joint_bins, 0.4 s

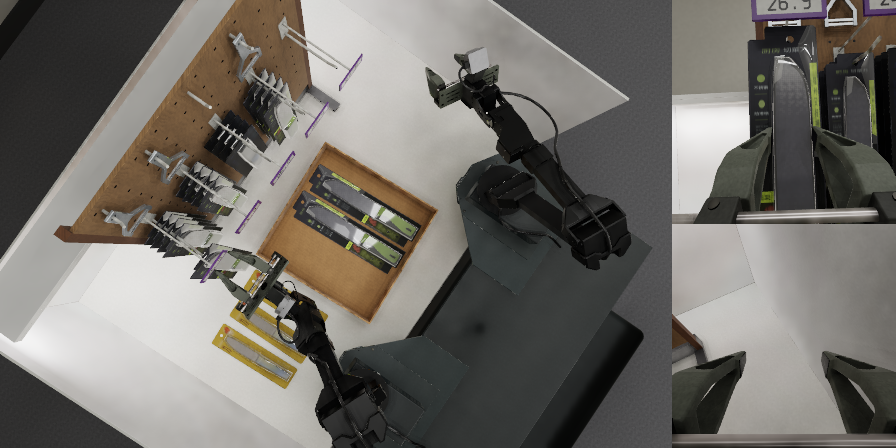R joints -29 -37 60 3 10 3, 288 -433 272, 75 -35 -56, -48 -87 -9, 68. L joints -23 4 53 -20 -84 13, 415 205 367, 91 -1 42, 0 -100 -2, 38. Camera 251 54 1436, 3 -4 -100, -82 -57 0

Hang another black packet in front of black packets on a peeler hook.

128 128 128 128 128 128 255 133 139 119 133 127 125 0
